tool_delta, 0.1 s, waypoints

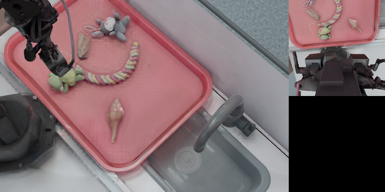R -156 543 329, 8 99 7, 62 0 -78, 42. Camera 787, 0 91 41, 100 0 0

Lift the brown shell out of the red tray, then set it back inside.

R534547594501494447500
